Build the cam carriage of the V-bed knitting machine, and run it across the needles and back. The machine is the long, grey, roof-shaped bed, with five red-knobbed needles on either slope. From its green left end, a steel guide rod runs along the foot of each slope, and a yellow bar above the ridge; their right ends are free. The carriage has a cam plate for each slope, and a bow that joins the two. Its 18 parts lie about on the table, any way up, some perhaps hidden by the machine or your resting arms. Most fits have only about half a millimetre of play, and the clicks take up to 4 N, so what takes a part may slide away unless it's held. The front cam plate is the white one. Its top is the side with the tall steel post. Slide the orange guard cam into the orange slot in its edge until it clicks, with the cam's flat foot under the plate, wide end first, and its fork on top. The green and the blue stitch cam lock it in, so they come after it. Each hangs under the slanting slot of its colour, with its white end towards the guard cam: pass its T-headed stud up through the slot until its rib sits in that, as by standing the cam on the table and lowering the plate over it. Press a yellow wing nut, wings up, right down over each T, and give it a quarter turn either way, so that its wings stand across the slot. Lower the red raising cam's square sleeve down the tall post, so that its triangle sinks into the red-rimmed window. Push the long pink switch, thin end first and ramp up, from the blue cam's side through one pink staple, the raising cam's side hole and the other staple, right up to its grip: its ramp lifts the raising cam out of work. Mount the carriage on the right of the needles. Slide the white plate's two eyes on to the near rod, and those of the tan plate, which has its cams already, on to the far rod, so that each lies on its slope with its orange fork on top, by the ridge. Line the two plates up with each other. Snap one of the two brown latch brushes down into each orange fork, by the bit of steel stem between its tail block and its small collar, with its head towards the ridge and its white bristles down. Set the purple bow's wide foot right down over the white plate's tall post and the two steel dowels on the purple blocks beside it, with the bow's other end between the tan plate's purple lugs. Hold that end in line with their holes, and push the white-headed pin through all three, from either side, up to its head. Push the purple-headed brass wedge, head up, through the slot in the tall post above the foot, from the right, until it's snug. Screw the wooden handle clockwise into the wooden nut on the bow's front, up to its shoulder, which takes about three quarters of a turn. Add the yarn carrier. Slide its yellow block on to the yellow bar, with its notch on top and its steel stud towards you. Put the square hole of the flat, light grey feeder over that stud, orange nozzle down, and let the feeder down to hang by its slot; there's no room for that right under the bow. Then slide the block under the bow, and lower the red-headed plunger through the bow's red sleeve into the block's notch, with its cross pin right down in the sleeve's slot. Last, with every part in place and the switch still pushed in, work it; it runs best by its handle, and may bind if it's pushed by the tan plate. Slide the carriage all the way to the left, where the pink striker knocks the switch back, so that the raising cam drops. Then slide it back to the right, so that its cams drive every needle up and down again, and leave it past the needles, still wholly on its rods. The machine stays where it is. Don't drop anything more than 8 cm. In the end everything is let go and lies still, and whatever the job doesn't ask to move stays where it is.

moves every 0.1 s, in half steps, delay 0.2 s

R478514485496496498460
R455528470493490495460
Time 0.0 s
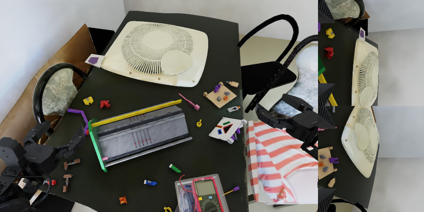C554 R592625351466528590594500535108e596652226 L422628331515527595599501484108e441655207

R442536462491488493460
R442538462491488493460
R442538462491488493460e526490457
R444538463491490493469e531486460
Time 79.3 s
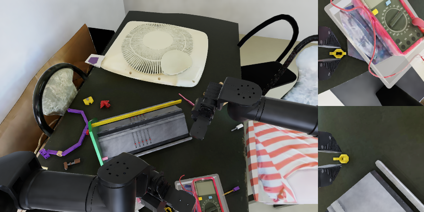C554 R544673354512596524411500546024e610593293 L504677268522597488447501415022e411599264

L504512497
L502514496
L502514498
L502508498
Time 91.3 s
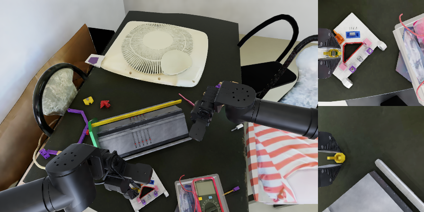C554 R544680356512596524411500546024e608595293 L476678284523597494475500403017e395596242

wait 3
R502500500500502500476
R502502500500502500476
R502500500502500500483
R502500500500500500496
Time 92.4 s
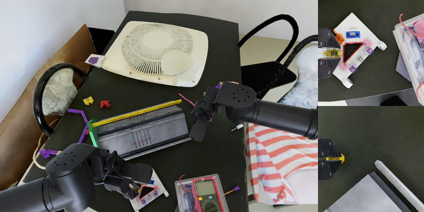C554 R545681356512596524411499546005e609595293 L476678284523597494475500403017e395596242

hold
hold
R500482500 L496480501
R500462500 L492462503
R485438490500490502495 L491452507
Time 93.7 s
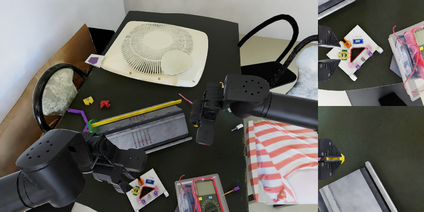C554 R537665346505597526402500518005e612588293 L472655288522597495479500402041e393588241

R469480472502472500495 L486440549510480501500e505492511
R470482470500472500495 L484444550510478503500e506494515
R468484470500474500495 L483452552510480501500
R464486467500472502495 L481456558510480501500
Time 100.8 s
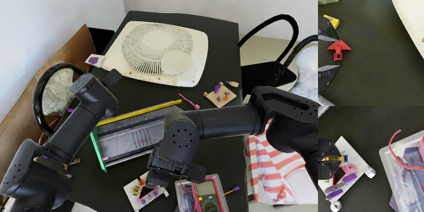C554 R487677292475596509468500405005e574592300 L434673380482588544573542446050e430609274

R502502496500538500495
R503502494498540500495
R503500494498540500495
R503500494498538500495
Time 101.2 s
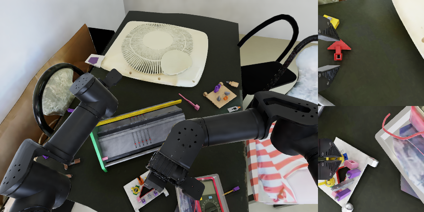C554 R488678292479596516442501419005e578595299 L434673380482588544573542446050e430609274

R501500494498538500495
R501500494500540502495e512542487
R501500494500540502495e508542487
R499502492498540502495
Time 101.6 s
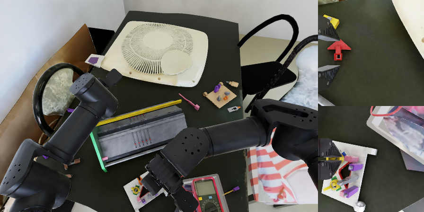C554 R488678293484596521423501436005e579600298 L434673380482588544573542446050e430609274

R499500492498538500495
R499500492498538500495
R497500494498538502495
R497500494500538502495e484504498
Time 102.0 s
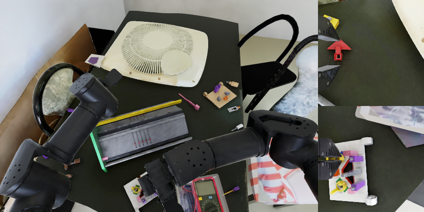C554 R488678292491596525408501461005e579606296 L434673380482588544573542446050e430609274

R497500492500538500495e477494503
R499500494500538498495
R499500494500538500495
R497502492498538502495
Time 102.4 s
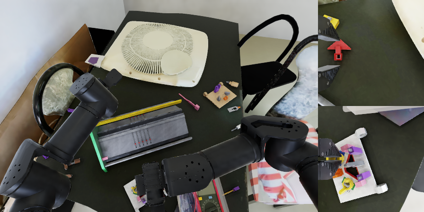C554 R488677292499596527400501493005e575609295 L434673380482588544573542446050e430609274

R497502492498538502495e465486504
R497500494498538500495e457474507
R500500498502520498495
hold
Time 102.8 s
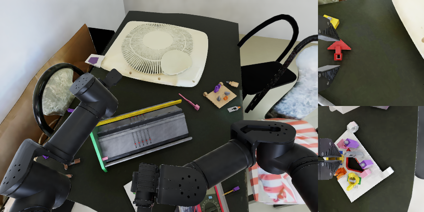C554 R488678292505597526402500518005e571610294 L434673380482588544573542446050e430609274

hold
hold
hold
R502500498498500500514
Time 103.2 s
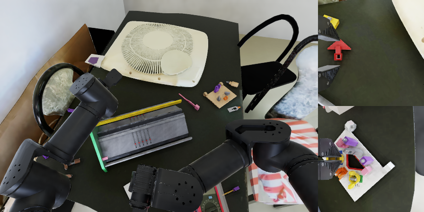C554 R487678292505596526402500520005e568608295 L434673380482588544573542446050e430609274

R502500498498500500506
hold
hold
hold
hold
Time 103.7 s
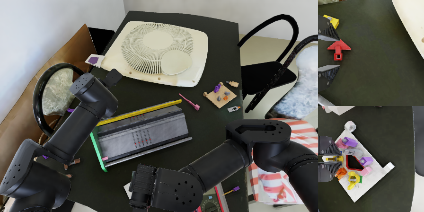C554 R488678291506597525402500520011e568608295 L434673380482588544573542446050e430609275

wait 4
L497512506
L497520512
L495522507
L493520505
L495518505
L496516503
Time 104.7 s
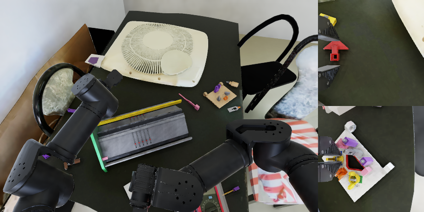C554 R488678291505597525402500520011e568608295 L434676382483588545573542446050e432609275

L496514503
L493514505
L495516505
L496510501
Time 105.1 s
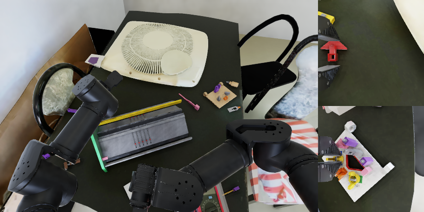C554 R488678291505597525402500520011e568608295 L433679384483588545573542446050e434610276

L498504500
hold
hold
hold
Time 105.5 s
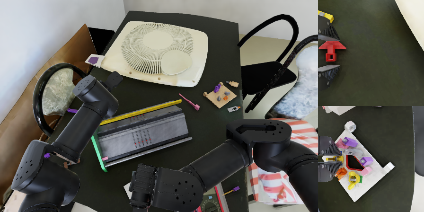C554 R488678291505597525402500520011e568608295 L433679384482588544573542446050e434610276

hold
L496502498502500500460
L496502498502500500460
L495504495500500500460
L496502498498500500469
L496502498498498500469
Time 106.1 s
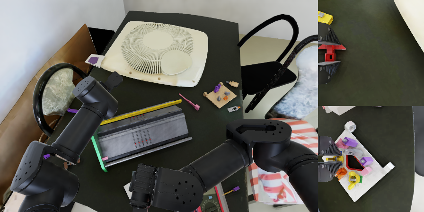C554 R488678291505597525402500520011e568608295 L433679384483587545573542446033e434611276

L496502498500498500469
L499504496
L499504496
L495502495
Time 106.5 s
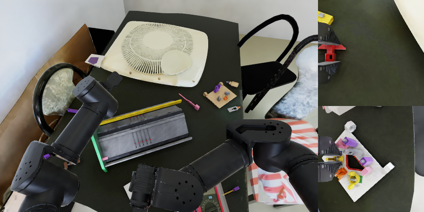C554 R488678291505597525402500520011e568608295 L434679384483587546573543446033e434611276

L495502495
L495504495
L495504495
L495502495
L495502495
L494504497
L496504498
L496502498
L499502496
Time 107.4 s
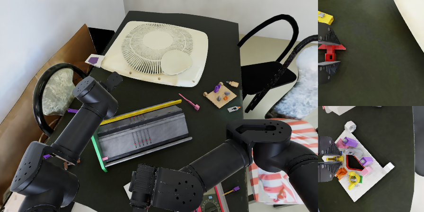C554 R488678291505597525402500520011e568608295 L433679384482587546573543447033e434611275

L499502496
L499502496
L497504496
L496504498
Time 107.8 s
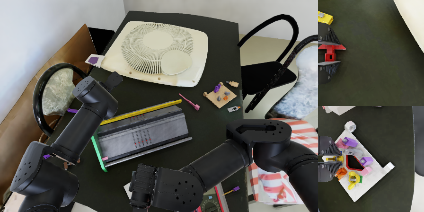C554 R488678291505597525402500520011e568608295 L433679384483587546573543447033e434611276

L494504497
L496502498
L499502496
L499502496
L498502498
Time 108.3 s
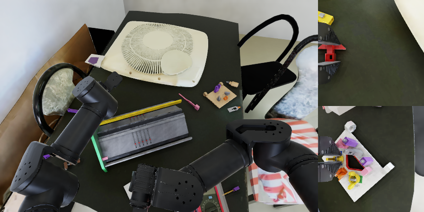C554 R488678291505597525402500520011e568608295 L433679384482587546573543447033e434611276

L494504497
L497504496
L499502496
L498502498
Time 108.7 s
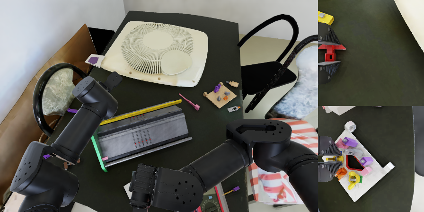C554 R488678291505597525402500520011e568608295 L433679384482587546573543447033e434611276

L496502498
R499482496 L497484496
R497464490 L499466496
R495456493e484452516 L501442494
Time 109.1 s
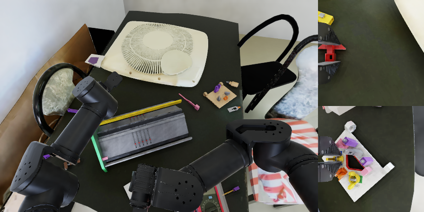C554 R488677291506597525402501520011e568606295 L433679384482587545573542446033e433610276

R495460495e484442518 L502430488
R498462502 L506428487
R505468509502502502500 L508430481498502500490
R512472518499508506500 L511432475496504498490
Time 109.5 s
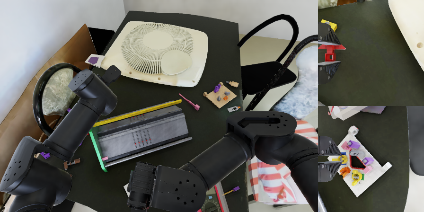C554 R488669290506597525402500520011e567600297 L434666382482587545573542447033e429605275

R519472529499512508500e530454516 L511430473
R519480527498516512519e534454514 L512434467498504498490
R518482531500518514519 L519438462497506496490
R521490525496520516515 L515438462495506495490
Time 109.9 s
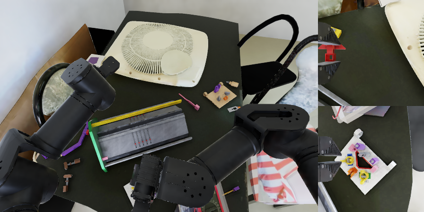C554 R490664294500597524404493529019e573596299 L438652375486589543572539443033e424598274

R519492525496520516505 L521442458495506495490
R519494525496520516500e544492502 L522444454496506498490
R517494522496520518500e544492500 L522448450496506498490
R523492529498520516500 L520450450496504498490
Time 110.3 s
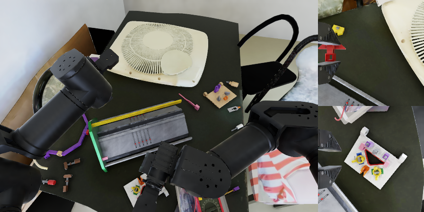C554 R494663299492597521411484542029e582595299 L443641366492591540571533438033e418588272

R523494529496520516500 L519446442496502498490e469396474
R523496527494522515500 L522442436496504498490e473408470
R523496529496522518500 L522450434496506498490e476426469
R525498529496520518500 L521458442498506498490
